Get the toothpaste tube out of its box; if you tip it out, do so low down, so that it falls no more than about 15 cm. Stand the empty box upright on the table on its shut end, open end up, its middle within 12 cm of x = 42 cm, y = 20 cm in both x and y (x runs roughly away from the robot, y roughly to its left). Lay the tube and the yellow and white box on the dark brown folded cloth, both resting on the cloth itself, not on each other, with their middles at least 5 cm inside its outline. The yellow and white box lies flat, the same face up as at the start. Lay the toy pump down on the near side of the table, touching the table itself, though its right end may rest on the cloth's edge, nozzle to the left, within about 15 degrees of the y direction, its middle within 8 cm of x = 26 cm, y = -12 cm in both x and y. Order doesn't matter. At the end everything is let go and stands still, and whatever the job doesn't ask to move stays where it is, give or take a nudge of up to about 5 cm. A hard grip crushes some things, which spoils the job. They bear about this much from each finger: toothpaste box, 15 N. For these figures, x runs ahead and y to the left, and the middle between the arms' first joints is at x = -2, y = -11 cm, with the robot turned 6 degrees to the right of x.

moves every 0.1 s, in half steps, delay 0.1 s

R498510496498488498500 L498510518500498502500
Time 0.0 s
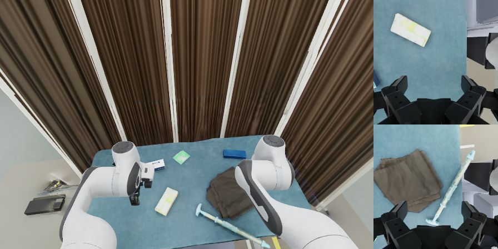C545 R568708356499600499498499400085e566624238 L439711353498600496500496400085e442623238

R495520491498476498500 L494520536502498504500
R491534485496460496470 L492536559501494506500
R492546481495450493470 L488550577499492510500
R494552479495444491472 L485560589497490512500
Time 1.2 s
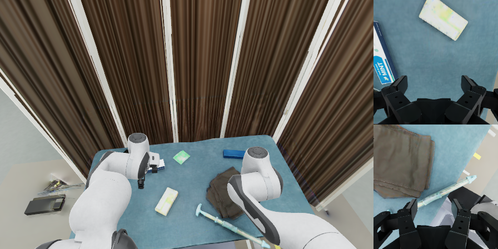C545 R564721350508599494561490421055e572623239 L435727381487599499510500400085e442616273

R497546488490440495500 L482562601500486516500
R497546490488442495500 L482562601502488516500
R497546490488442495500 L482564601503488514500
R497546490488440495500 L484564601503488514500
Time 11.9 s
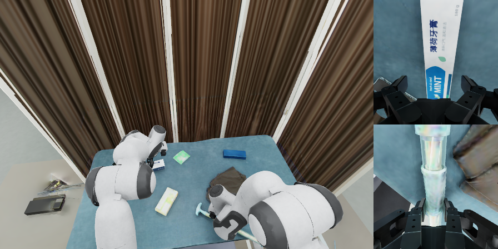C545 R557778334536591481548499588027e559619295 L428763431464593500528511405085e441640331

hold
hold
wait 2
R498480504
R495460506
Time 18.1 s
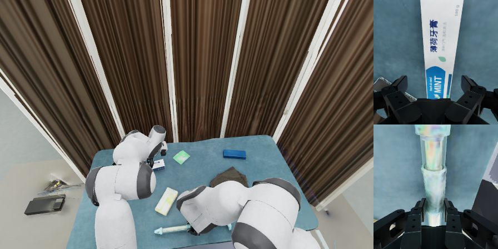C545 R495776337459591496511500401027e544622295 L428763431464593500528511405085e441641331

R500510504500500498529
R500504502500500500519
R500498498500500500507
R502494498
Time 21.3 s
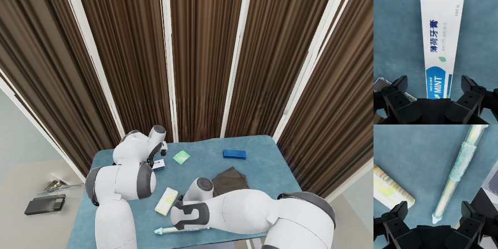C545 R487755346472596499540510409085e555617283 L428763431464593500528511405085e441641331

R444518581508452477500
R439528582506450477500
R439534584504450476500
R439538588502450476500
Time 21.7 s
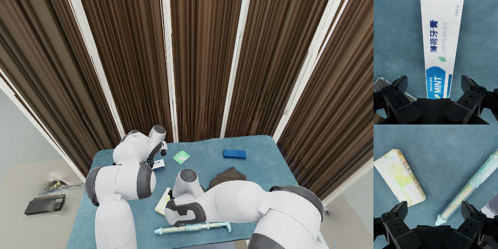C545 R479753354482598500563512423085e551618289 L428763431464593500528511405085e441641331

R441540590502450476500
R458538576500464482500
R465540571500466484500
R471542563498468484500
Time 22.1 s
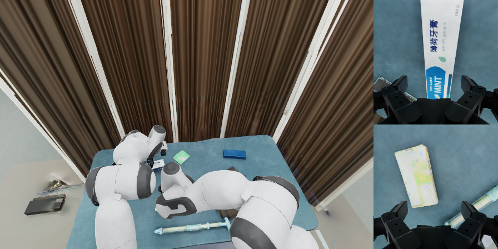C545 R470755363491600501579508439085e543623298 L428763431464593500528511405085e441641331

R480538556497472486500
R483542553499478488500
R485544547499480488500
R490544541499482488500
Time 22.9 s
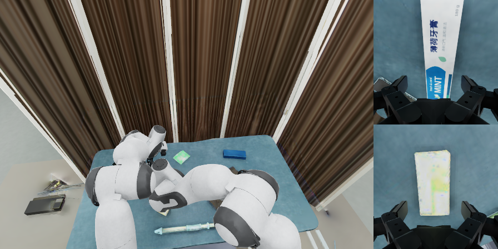C545 R463760371497600501588503452085e536629306 L428763431464593500528511405085e441641331

R503538530499494494500
R503540530499494494500
R503536528499494494500
R503532526499494494500
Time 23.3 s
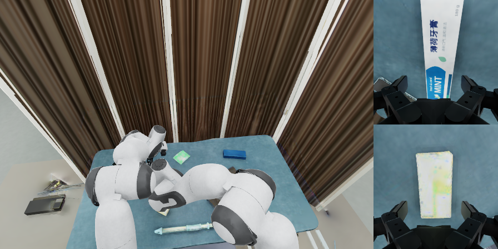C545 R462762371498600501588502453085e534630307 L428763431464593500528511405085e441641331

R506528525498494496500
R508524523498494496500
R508524523498494496500
R508524523498494496500
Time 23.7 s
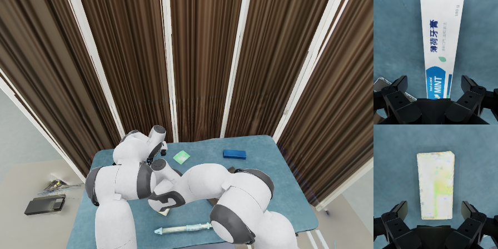C545 R462762372498600501588502453085e534631308 L428763431464593500528511405085e441641331

R508522521498496496500
R505518515
R501510506
hold
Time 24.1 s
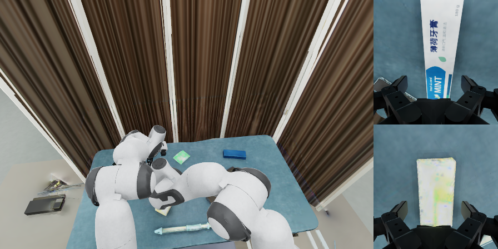C545 R463766375500600500589500455085e532632310 L428763431464593500528511405085e441641331

R498494498
R500492496
R500492496
R503494494
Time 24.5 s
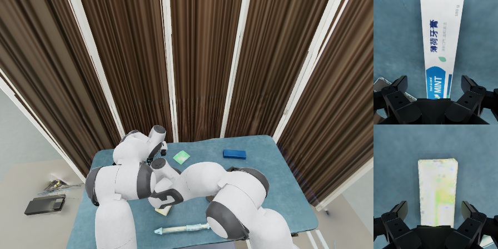C545 R463766375500600500589500455085e532633311 L428763431464593500528511405085e441641331

R505494494
R504494496
R504494496
R504496496
R504496496
R505498494
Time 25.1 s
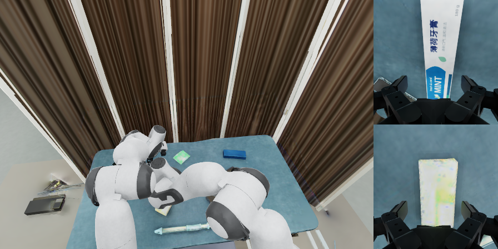C545 R463765375500600500589500455085e532633311 L428763431464593500528511405085e441641331

R505500494
R502502496
hold
hold
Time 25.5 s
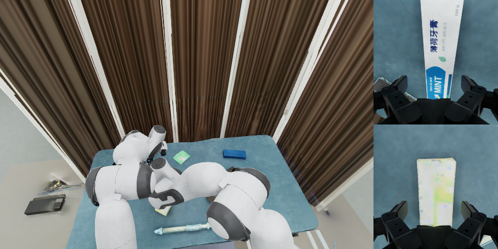C545 R463765375500600500589500455085e532633310 L428763431464593500528511405085e441641331

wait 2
R500520500
R502540500
R502560500
R500576504
R497576508
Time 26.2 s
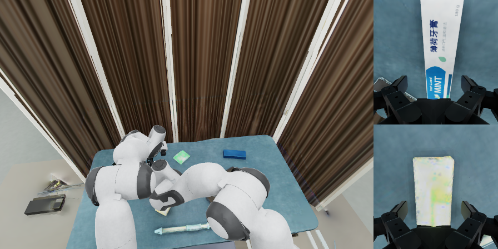C545 R464768373500600500589499455085e532633311 L428763431464593500528511405085e441641331

R495570512
R493558513
R492546515
R492532517
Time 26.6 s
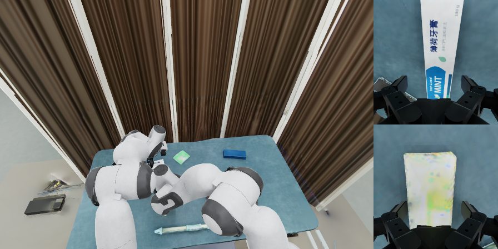C545 R465777372500600499590499456085e529637314 L428763431464593500528511405085e441641331

R492524517
R492520517
R492518517
R492516517
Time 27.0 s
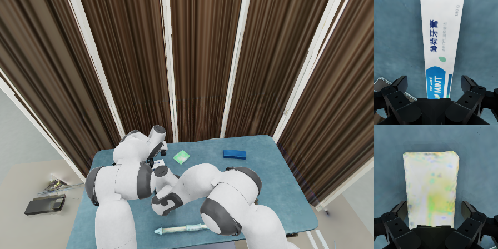C545 R465778372500600499590500455085e528638315 L428763431464593500528511405085e441641331

R495512514
R495506510500500500465
R498500504500500500465
R498496500500500500468
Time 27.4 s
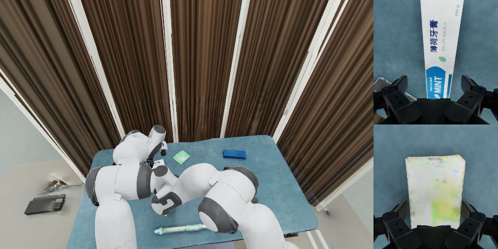C545 R464781374500600500589500455076e527640316 L428763431464593500528511405085e441641331

R500496498500498500481
R502500496500498500483
R502500496500500500483
R502498496500500500483
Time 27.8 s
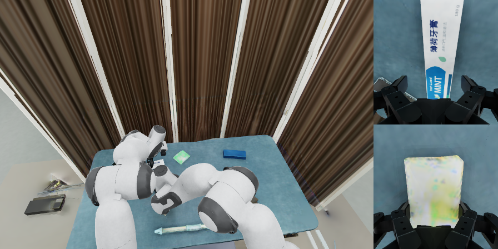C545 R464781375500600500589500455067e527639316 L428763431464593500528511405085e441641331

R502498496
R502498496
R502498496
R502498496
R502478496
R504458496
R514430497500494500490
R524406496500488500490
R551402495498478498490
R573408491498472498490
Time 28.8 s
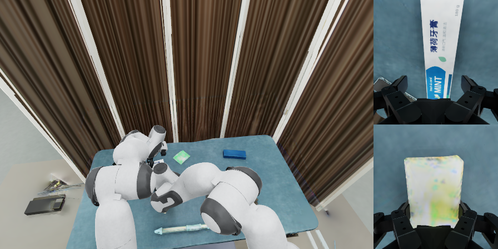C545 R464774376500600501590501457067e530637314 L428763431464593500528511405085e441641331

R596432490498468498490
R608456489496466498490
R612472487496464498490
R610482487496462500490
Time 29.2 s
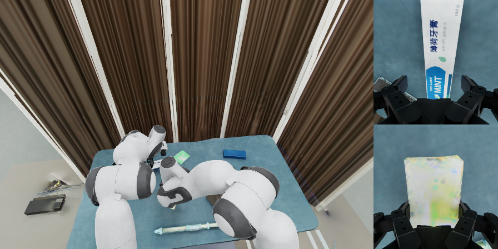C545 R476765378500600501596500471067e538630310 L428763431464593500528511405085e441641331

R604484488498462500490
R600484490500462502490
R598484490500462502490
R598484490500460502490
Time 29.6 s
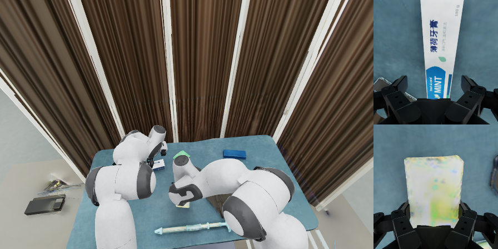C545 R492765378501600500599499489067e544626308 L428763431464593500528511405085e441641331

R595484492500460504490
R595484492500460504490
R595484492500462504490
R593484491500462504490
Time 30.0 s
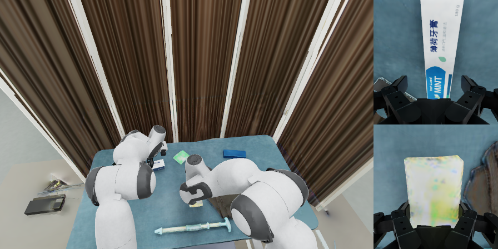C545 R507765379502600500600498509067e550624306 L428763431464593500528511405085e441641331

R593484493500462504490
R593484493500462504490
R593484493500464504490
R595484496500466504490
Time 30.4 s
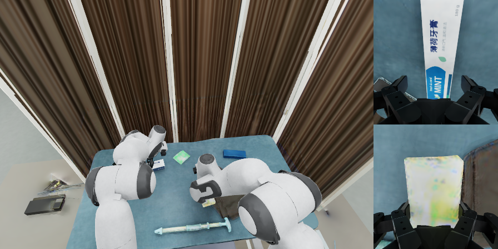C545 R521765379502600500596498529067e555622304 L428763431464593500528511405085e441641331

R595484496501466506490
R595484496501468506490
R595488496501468506490
R591490495500472504490
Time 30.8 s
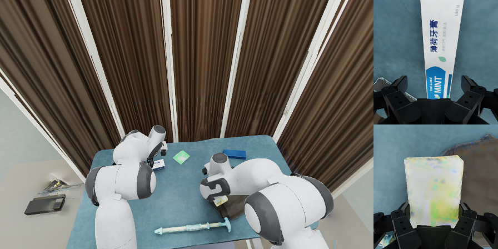C545 R536765380502600500589498545067e559621302 L428763431464593500528511405085e441641331

R581490496500474504490
R561490496499480506490
R539502496501486506490
R521512494501490506490
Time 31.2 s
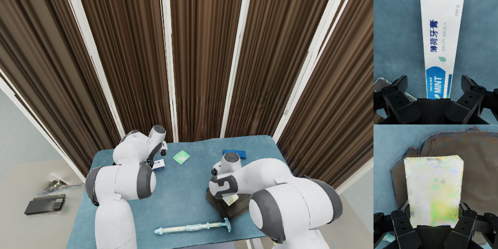C545 R549765381502600499583498556067e562620301 L428763431464593500528511405085e441641331

R511520493502494504490
R505518494500496504490
R502522498
R504522500
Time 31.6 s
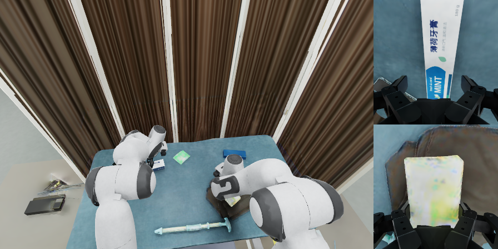C545 R551767380502600500581498559067e562621302 L428763431464593500528511405085e441641331

R504524502
R504520502
R504522502
R504522504
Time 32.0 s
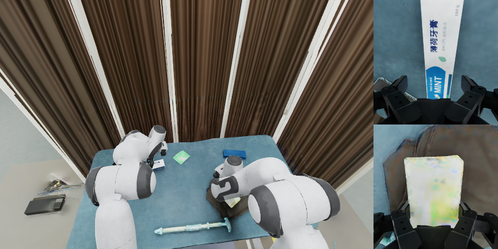C545 R551770379502600500581499559067e562621304 L428763431464593500528511405085e441641331

R504520504
R504514504
R504508504
R503504506
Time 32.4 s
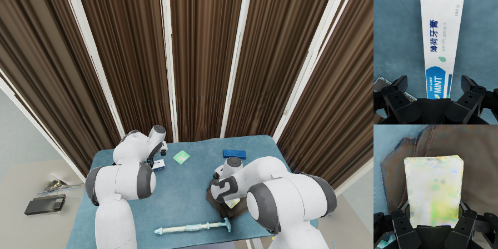C545 R551772379502600500581499559067e562622306 L428763431464593500528511405085e441641331

R503502506
R503502506
R503502506
R502502504500500504518
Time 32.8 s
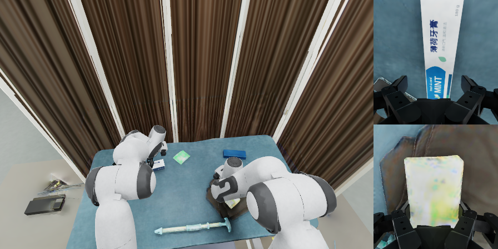C545 R552772379501600500580499560067e562622306 L428763431464593500528511405085e441641331

R500502504500500502518
R500502504500500502518
R498502504500500500510
hold
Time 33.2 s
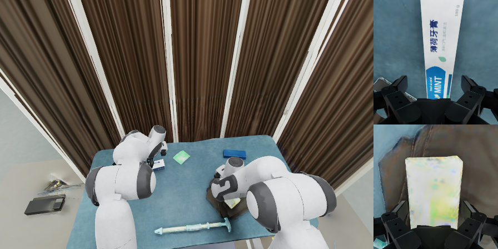C545 R552772380500600500580500560085e562623307 L428763431464593500528511405085e441641331

hold
hold
hold
hold
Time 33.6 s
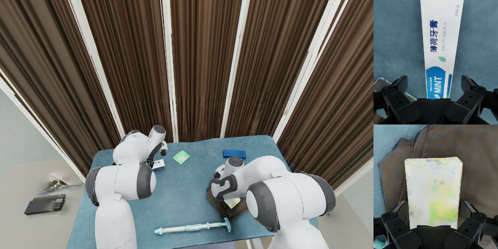C545 R552773380500600500580500560085e562623307 L428763431464593500528511405085e441641331

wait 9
R500478498 L500520498
R500458498 L498540498500502500500
R506430499 L498560500
R511404495 L500574502
R527390491500504500500 L499570508
R542388486 L497562510
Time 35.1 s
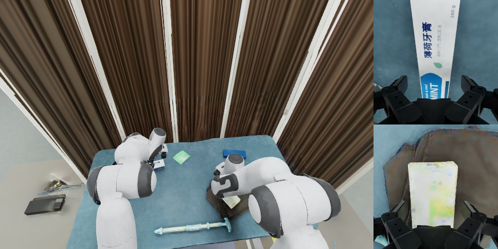C545 R552766382500600500580500560085e563621302 L428769430465594498527508404085e441643333

R566404483500506500500 L495546514
R585422478498506500500 L494534518506500503500
R597444476498506502500 L494520519508500503500
R603460472496506502500 L496510522508500503500
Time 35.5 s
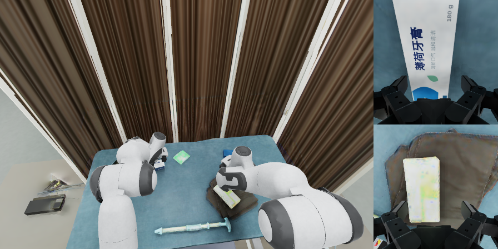C545 R560753383500600501582499557085e565617291 L428777428466594497527507404085e441646336

R603470472496506502500 L496506520508500505500
R599472472 L496504520508500505500
R597470474498504500500 L496504518508500505500
R597468476498504500500 L496506518506500505500
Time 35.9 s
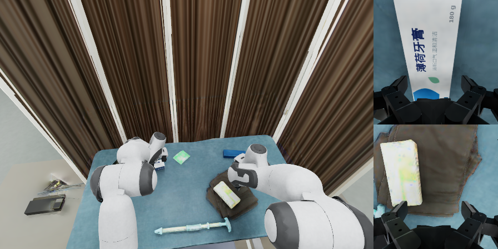C545 R575749382500600501585500553085e568617287 L428777429466594497528507404085e441647337

R597466478498504500500 L494506516506502505470
R599464478498504500500 L495506512504502504470
R601464480498504500500 L497504508502502502471
R601464480496504498500 L498502502502500500486
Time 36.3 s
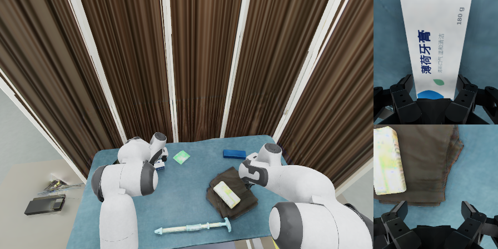C545 R589746380499600501587500550085e570616285 L428778431464593500527510404062e441647337

R601464480496504498500
R598466482
R598466482496502500500
R598468482496502500500
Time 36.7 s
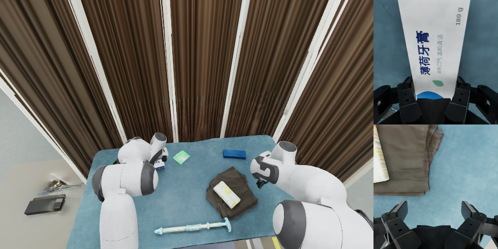C545 R603743380500600502589499546085e572616284 L428778431464593500527510404055e442648337

R600470482496504500500
R600474484
R596478486494502499500
R588484487494502499500
